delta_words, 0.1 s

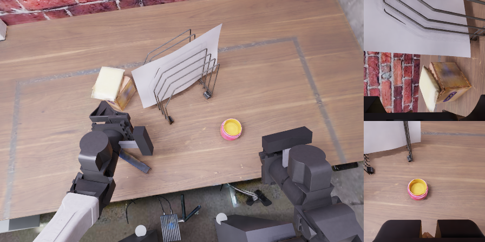R 201 633 116, -17 69 71, 97 0 23, 0. L -221 625 255, 7 33 94, 13 93 -34, 47. Camera 773, -2 94 33, 100 2 0

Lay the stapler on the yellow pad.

R right 0 L right 7 down 10 near 28 tipaway 1 ccw 15 tipright 11 close 1
